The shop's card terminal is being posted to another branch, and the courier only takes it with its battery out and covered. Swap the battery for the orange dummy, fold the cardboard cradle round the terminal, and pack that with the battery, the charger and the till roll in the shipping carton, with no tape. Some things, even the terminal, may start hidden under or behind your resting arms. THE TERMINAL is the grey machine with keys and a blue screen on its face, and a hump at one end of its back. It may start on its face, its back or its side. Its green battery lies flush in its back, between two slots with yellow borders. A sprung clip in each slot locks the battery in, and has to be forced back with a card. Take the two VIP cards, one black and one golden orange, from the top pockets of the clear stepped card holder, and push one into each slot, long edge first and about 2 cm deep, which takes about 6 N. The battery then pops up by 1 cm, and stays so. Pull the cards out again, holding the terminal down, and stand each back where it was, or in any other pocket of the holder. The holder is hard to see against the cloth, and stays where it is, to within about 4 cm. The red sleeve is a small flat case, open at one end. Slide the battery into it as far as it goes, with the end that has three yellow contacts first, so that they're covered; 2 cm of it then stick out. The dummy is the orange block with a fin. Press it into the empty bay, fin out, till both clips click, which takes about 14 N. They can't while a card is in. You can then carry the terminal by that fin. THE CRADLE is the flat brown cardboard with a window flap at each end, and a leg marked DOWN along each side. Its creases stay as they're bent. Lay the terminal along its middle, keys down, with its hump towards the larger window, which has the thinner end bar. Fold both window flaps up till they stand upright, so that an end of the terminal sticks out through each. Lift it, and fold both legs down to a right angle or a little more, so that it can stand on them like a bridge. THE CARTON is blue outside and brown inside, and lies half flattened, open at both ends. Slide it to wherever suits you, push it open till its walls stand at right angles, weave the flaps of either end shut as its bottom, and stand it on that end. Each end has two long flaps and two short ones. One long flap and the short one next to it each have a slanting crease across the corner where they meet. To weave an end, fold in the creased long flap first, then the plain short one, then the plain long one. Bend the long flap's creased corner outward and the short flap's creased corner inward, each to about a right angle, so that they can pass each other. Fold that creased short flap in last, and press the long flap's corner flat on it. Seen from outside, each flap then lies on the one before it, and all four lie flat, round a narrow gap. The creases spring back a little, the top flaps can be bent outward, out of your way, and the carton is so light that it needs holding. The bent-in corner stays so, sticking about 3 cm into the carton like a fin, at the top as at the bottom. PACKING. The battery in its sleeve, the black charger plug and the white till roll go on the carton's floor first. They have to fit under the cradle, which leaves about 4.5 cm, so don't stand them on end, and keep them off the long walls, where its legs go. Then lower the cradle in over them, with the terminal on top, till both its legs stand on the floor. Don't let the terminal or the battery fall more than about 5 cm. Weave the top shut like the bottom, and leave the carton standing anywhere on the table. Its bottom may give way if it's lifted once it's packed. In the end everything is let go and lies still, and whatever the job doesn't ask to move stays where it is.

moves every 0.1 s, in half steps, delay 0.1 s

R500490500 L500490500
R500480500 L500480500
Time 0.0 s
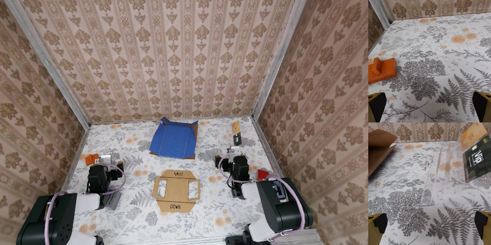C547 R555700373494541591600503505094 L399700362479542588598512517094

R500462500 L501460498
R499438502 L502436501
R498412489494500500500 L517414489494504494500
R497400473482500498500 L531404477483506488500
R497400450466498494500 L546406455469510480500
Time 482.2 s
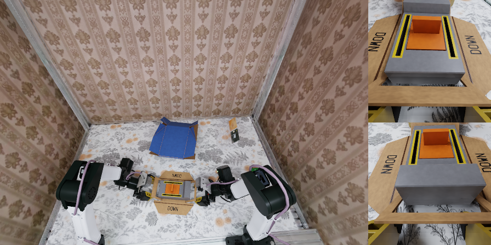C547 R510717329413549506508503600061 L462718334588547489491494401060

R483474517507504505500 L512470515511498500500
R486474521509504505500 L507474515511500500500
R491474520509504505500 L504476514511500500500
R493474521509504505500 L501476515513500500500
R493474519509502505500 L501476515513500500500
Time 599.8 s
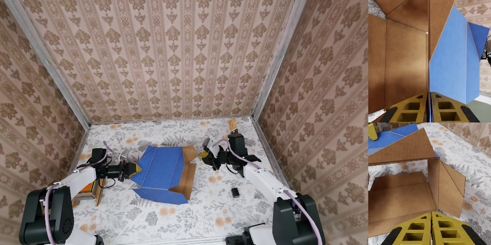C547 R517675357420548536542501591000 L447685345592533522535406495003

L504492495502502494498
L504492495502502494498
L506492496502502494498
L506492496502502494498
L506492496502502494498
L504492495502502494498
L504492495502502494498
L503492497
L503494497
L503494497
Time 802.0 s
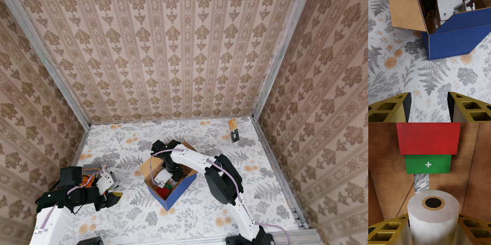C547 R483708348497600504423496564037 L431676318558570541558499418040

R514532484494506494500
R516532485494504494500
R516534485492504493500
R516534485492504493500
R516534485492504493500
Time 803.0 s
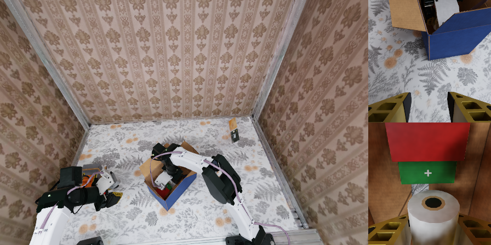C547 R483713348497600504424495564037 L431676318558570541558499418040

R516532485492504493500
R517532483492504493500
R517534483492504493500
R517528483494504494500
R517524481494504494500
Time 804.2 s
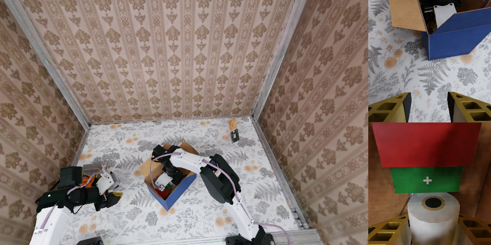C547 R483717348497600504424495564037 L431676318558570541558499418040

R517514483494504494500
R517514483494504494500
R519514483494504494500
R517514483494504494500
R516512485494504494500
R514510486494504494500
R514510486494504494500
R514510486496504494500
R514510486496504494500
R514510486496504494500
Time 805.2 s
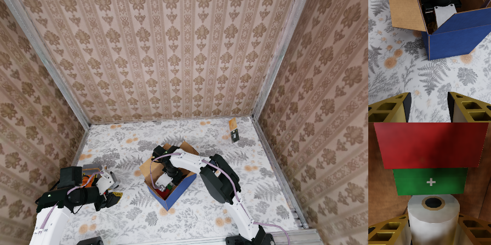C547 R483717347498600503424496565037 L431676318558570541558499418040

R513510488494502494500
R515510488494502494500
R515510488494502494500
R515508488496502494500
R515508488496502494500
R512506491495502496500
R508502496497502497500
R506502496
R506502496
R508502496
R508502496
R508504494
R508504494
R509504493
R511506493
R512506491495502496500
R512506491495502496500
R512508489495502496500
R514508490496502494500
R515508488496502494500
R515508488496502494500
R515508488496502494500
R515508488496502494500
R513508488495502496500
R513508488495502496500
R510504491495502496500
R506502494
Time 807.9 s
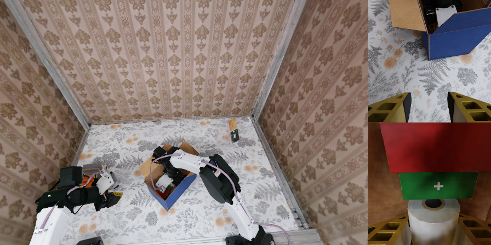C547 R484718346499600502424498565037 L431676318558570541558499418040

R506500494
R506500494
R506502494
R506500494
R506500494
R506500494
R506500494
R506500494
R506500494
R506500496
R506500496
R503500497
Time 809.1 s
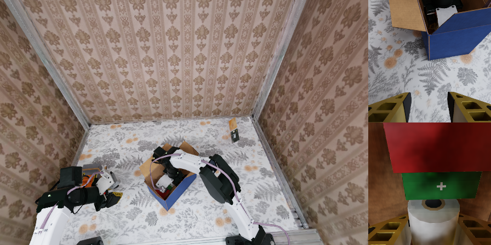C547 R485718346500600502424499566037 L431676318558570541558499418040

hold
hold
R501500498500500500514
R500500500500500500513
R500500500500500500509
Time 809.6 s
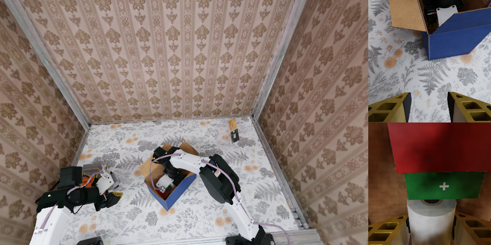C547 R485718346500600501425499566045 L431676318558570541558499418040

hold
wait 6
R500492500500500500507
R500482500500500500506
R500472500
R497464501
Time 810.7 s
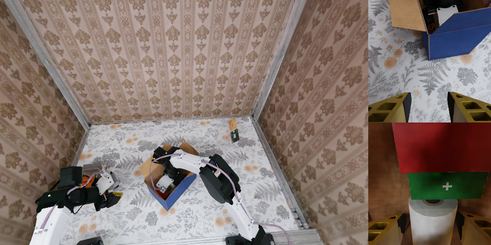C547 R485718345501600500425501566054 L431676318558570541558499418040

R496458505
R496454505
R499446508
R502440511
R508424518504500506500
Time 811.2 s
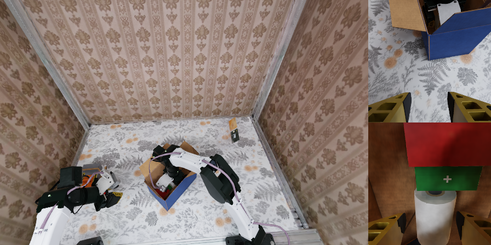C547 R486715345503600499425503566054 L431676318558570541558499418040

R515412524504500506500
R517394525506500506500
R517382523507500509500
R517372517507498509500
R518366510509496510500
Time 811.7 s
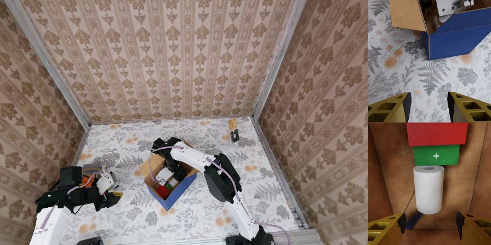C547 R486704348502600499426502567054 L431676318558570541558499418040

R516358508512496513500
R520352505515496516500
R518338502522496523500
R516324502528496529500
R530344494524508534500
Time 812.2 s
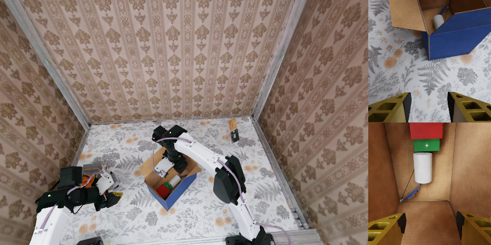C547 R486683350495600506426492566054 L431676318558570541558499418040

R543368488519518536500
R559414478506528536500
R557450476497536537500
R548470479493542542500
R538474484495544545500
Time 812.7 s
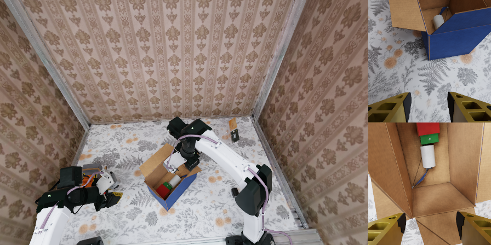C547 R499667345484598511437481576054 L431676318558570541558499418040

R534472487498544548500
R533468486499544551500
R533470486501544551500
R532470488501544551500
R530474487502542549500
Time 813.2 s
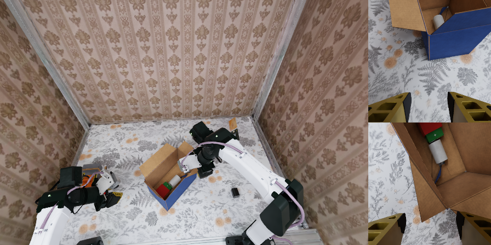C547 R512669338471595510467480592054 L431676318558570541558499418040

R531476490500542549500
R532480488500542549500
R534482489500542547500
R534484487502542547500
R534484489502540547500
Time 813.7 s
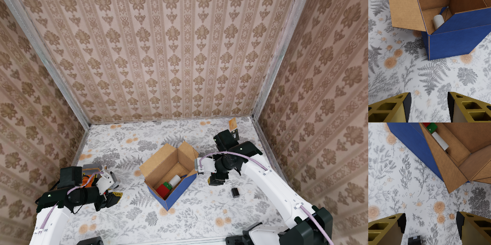C547 R523671333459590513497484599054 L431676318558570541558499418040

R534486489503540546500
R534488489503538546500
R534494487504538544500
R537496486504536544500
R533502491502536535500
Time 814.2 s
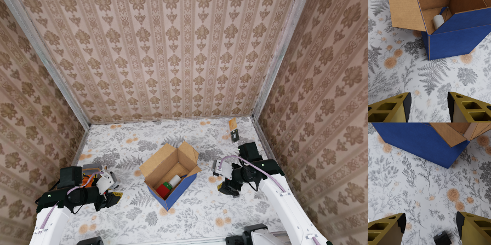C547 R537676327447582523534496594054 L431676318558570541558499418040

R531508496501534528500
R521512505493532513500
R517514512489530500500
R515514518484530490500
R522522521481532483500
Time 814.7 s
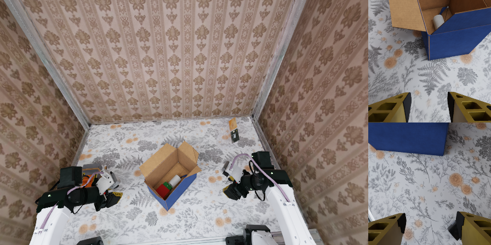C547 R543680324447580527555509583054 L431676318558570541558499418040

R527522525480536478500
R533518527482538474500
R534514531484538473500
R535512532483538471500
R536514530482538472500
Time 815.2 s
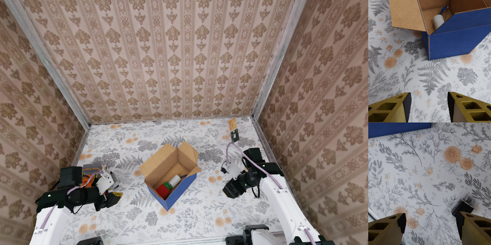C547 R547688326464592517572516568054 L431676318558570541558499418040

R536514525480538472500
R536516524480538472500
R535514521480536472500
R535516521478538471500
R535516521478538471500
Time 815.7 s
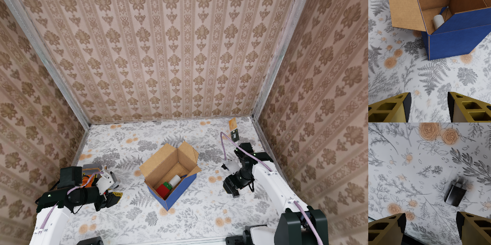C547 R553694328482598503587515547054 L431676318558570541558499418040

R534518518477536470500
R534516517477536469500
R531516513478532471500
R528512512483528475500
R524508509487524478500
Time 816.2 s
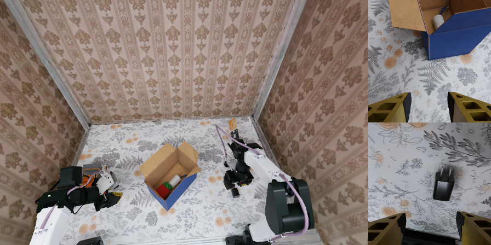C547 R557700330496599485596507525054 L431676318558570541558499418040

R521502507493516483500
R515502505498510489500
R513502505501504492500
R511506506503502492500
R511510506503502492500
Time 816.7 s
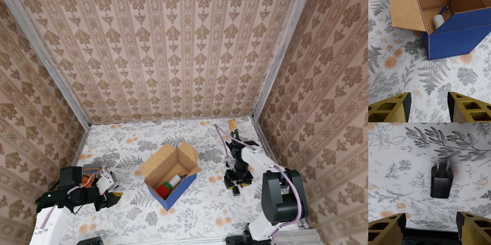C547 R559703331501598478599503517054 L431676318558570541558499418040

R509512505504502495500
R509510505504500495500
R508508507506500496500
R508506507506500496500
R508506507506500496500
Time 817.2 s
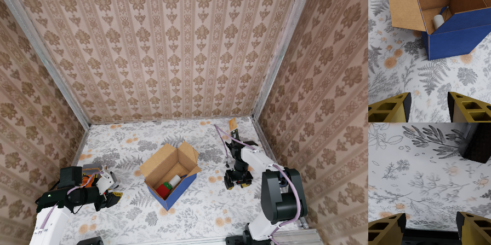C547 R559703331502597477599502516054 L431676318558570541558499418040

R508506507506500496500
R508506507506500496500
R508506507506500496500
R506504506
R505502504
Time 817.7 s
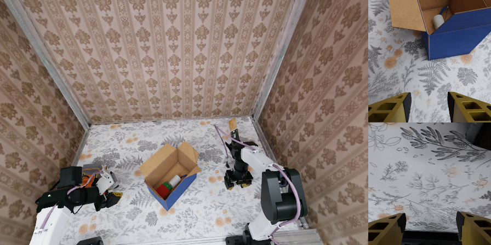C547 R560704331502598478599501516054 L431676318558570541558499418040

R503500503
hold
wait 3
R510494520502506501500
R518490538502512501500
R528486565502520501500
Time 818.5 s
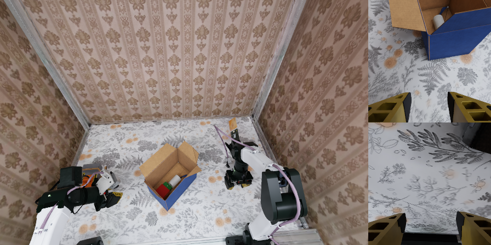C547 R560704332503598479599500515054 L431676318558570541558499418040

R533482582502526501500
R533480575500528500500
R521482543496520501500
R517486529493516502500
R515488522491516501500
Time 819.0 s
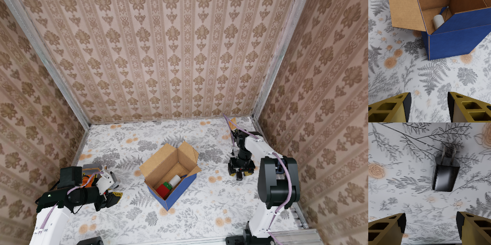C547 R566703347501599483600499501054 L431676318558570541558499418040

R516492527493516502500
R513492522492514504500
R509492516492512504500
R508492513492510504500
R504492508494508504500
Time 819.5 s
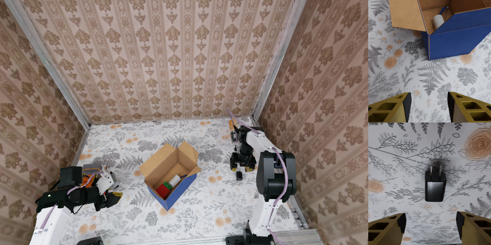C547 R569703353500598482600498493054 L431676318558570541558499418040

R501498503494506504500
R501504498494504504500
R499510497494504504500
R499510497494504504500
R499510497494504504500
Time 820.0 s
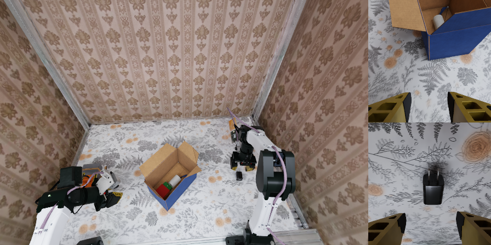C547 R570703354500598482600498491054 L431676318558570541558499418040

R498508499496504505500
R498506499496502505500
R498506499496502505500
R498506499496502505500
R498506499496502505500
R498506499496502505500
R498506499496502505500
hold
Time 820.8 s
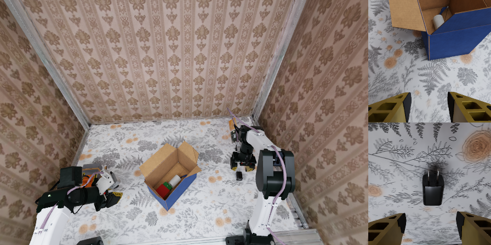C547 R570704353500598481600498491054 L431676318558570541558499418040

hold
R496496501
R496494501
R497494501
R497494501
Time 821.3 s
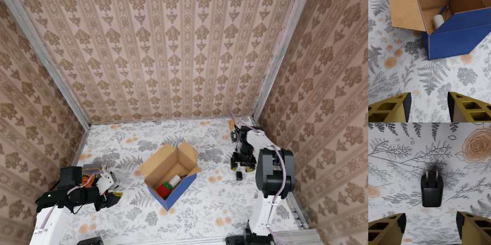C547 R570705353499598480599499490054 L431676318558570541558499418040

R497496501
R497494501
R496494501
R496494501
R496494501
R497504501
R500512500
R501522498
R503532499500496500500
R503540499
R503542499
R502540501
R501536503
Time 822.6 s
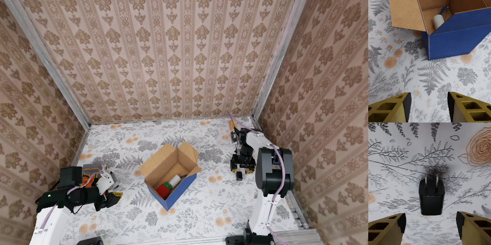C547 R570709353499598478599499490054 L431676318558570541558499418040

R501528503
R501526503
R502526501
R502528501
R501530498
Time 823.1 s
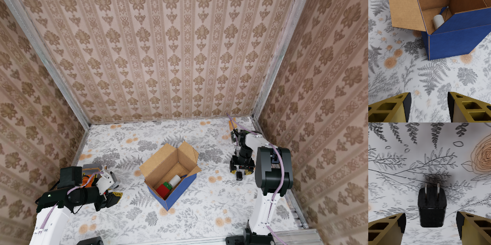C547 R570713353499598479599499490054 L431676318558570541558499418040

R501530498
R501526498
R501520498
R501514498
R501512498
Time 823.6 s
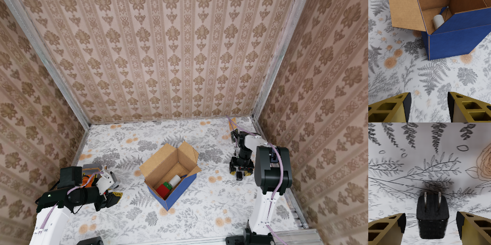C547 R570716353499598479599499490054 L431676318558570541558499418040

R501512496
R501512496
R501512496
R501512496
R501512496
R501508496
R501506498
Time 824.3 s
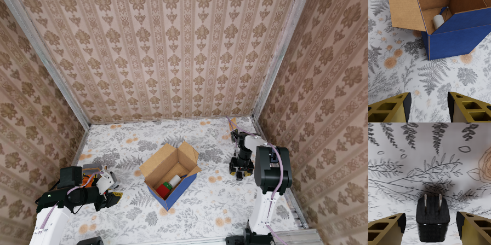C547 R570717353499598479600499490054 L431676318558570541558499418040

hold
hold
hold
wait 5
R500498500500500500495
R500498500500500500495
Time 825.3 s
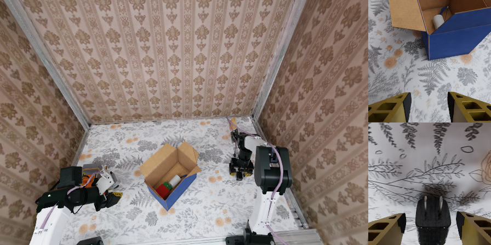C547 R570717353499598479600499491054 L431676318558570541558499418040

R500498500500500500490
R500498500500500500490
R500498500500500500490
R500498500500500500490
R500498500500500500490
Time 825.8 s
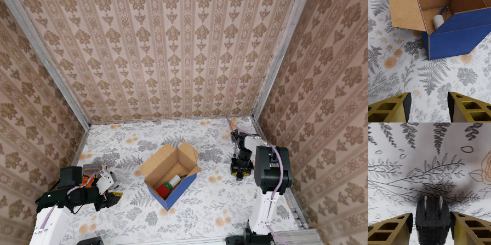C547 R570717353499598479600499491038 L431676318558570541558499418040

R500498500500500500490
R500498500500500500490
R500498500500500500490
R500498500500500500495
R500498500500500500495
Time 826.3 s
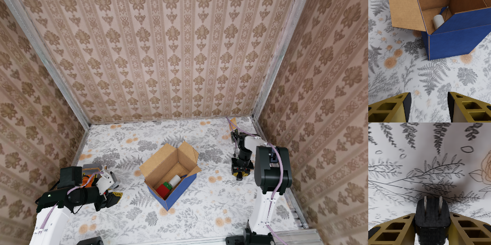C547 R570717353499598479600499491030 L431676318558570541558499418040

R500498500500500500495
R500498500500500500505
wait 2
R500488500
R500478500
R500454500
R500432500
R490402492504488499500
R482382479508476501500
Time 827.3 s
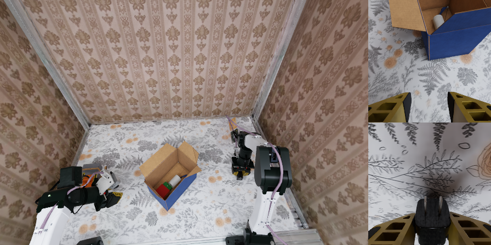C547 R570714353499598478600499492030 L431676318558570541558499418040

R468376470510462501500
R458382470510452501500
R451402472508446501500
R454414473507444498500
R458420474510444497500
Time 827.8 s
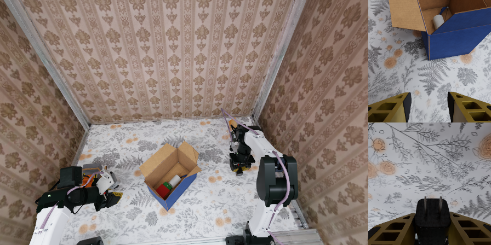C547 R564697349501599484599502515030 L431676318558570541558499418040

R461420480512442496500
R461422484512442496500
R460424488512442496500
R460428488512444496500
R460430486512444496500
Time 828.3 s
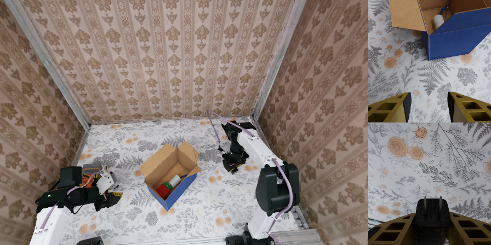C547 R554686347505599490587501549030 L431676318558570541558499418040

R460430486514444496500
R462432488514444496500
R461434490515444495500
R458436492515444495500
R458436493517444495500
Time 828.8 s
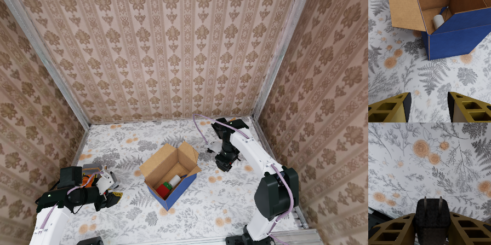C547 R544678346507600496565498576030 L431676318558570541558499418040

R458438493516444497500
R457440495516444497500
R456440497518444498500
R456444499520444497500
R455448501522446497500
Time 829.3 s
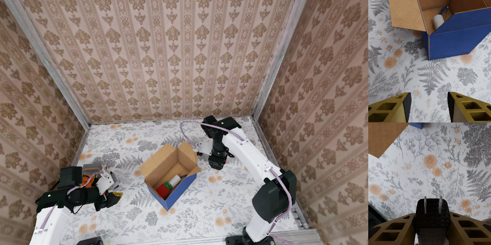C547 R534670345507600505535493593030 L431676318558570541558499418040

R453450502522446497500
R449450505522446497500
R445448510522444497500
R443454511522444497500
R440462513519444494500
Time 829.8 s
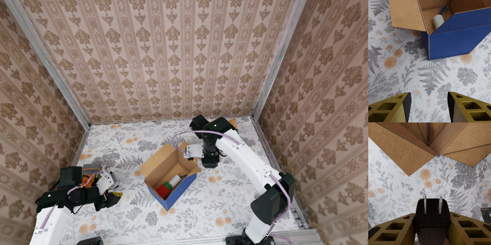C547 R524663345503599517501483599030 L431676318558570541558499418040

R437472516518446492500
R433476521518446492500
R432476523518446492500
R429476526520446492500
R425478526522446493500
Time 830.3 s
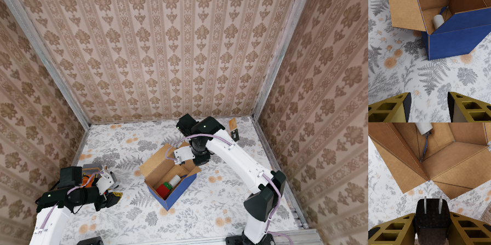C547 R511659347499597524467477592030 L431676318558570541558499418040

R422484528519446490500
R423488530517450489500
R439490527514462490500
R455496520512470491500
R464496517511474493500
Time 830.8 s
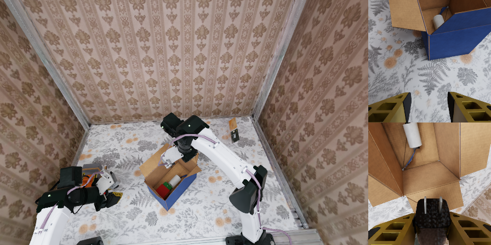C547 R498659351495596529441474576030 L431676318558570541558499418040

R467496516512478496500
R467496516512480496500
R469496516511484498500
R468496518513488500500
R470498519512490502500
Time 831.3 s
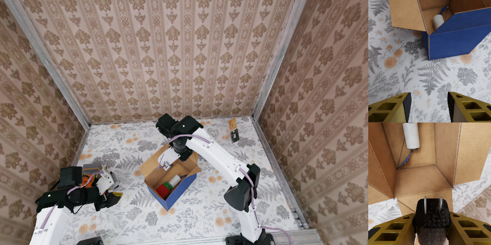C547 R494660352496595530431476568030 L431676318558570541558499418040

R470498519512492502500
R469500521512492502500
R469500521512494502500
R470494519513496505500
R473488516513496507500
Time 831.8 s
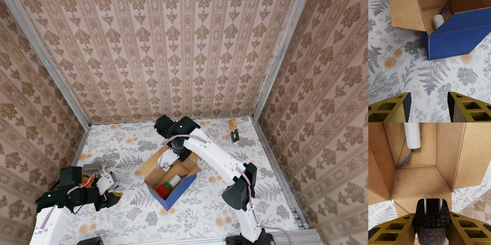C547 R493663353497596529428478566030 L431676318558570541558499418040

R476486515513498507500
R478486515513498507500
R478486515513498507500
R478486515513498507500
R478486515513498507500
R478486513513498507500
R478486513513498507500
R478486513511498506500
R481486512511500506500
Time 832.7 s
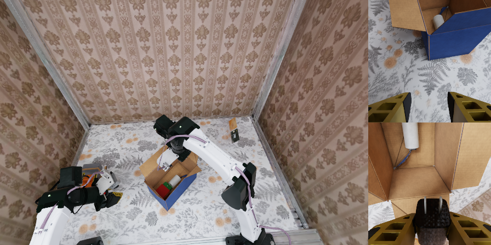C547 R492663353497595530427477565030 L431676318558570541558499418040

R481486512511500506500
R481488512511500506500
R481488512511500506500
R481488512511500506500
R481488512511500506500
R481488512511500506500
R481488510509498505500
R486490510507500505500
R491494507
R496500505
